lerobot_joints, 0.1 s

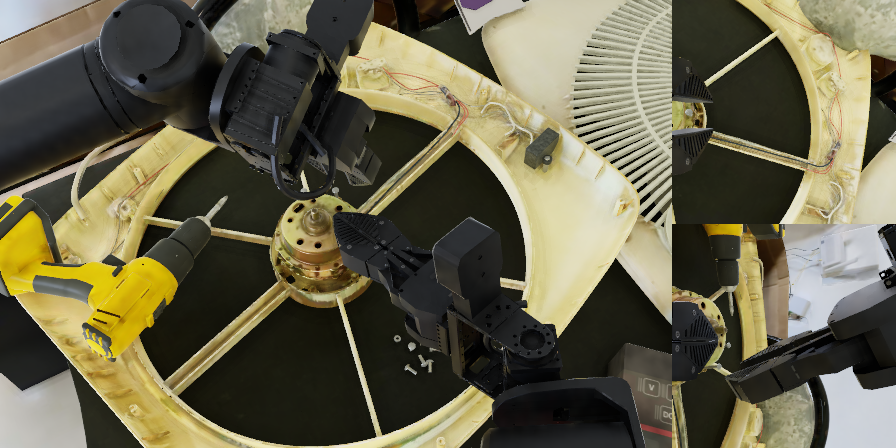R joints -55 -8 54 -62 -32 19 45, 559 213 134, 10 93 -36, 99 -12 -4, 0. L joints -73 44 -58 -77 141 47 84, 606 260 151, 33 9 -94, 28 -96 0, 25. Camera 261 -27 848, 36 31 -88, 67 -74 1
{"right_j1.pos": -54.7, "right_j2.pos": -7.5, "right_j3.pos": 54.1, "right_j4.pos": -61.8, "right_j5.pos": -32.3, "right_j6.pos": 18.6, "right_j7.pos": 44.8, "right_grip.pos": 0, "left_j1.pos": -73.2, "left_j2.pos": 43.9, "left_j3.pos": -58.3, "left_j4.pos": -77.3, "left_j5.pos": 141.4, "left_j6.pos": 46.6, "left_j7.pos": 84.2, "left_grip.pos": 24}

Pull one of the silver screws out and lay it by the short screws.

{"right_j1.pos": -54.6, "right_j2.pos": -7.6, "right_j3.pos": 54.4, "right_j4.pos": -61.7, "right_j5.pos": -32.2, "right_j6.pos": 19.1, "right_j7.pos": 44.6, "right_grip.pos": 0, "left_j1.pos": -73.9, "left_j2.pos": 44.9, "left_j3.pos": -61.7, "left_j4.pos": -77.6, "left_j5.pos": 141.2, "left_j6.pos": 45.1, "left_j7.pos": 81.4, "left_grip.pos": 20}
